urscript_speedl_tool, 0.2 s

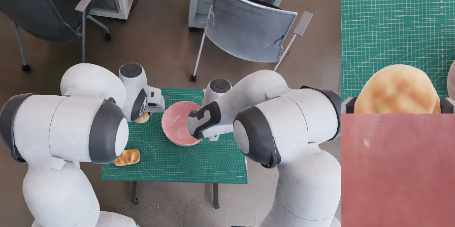R 163 1035 497, 0 100 0, -5 0 100, 77. L -120 969 511, 0 100 0, 100 0 -5, 67. Camera 1120, 0 89 46, 100 0 0

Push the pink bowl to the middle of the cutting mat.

speedl(in_tool([0.062, 0.001, -0.002, 0.00, 0.00, 0.00]), a=5) # right
rq_move(0) # right
speedl(in_tool([0.000, -0.003, 0.003, 0.01, 0.01, -0.01]), a=5) # left
rq_move(51) # left
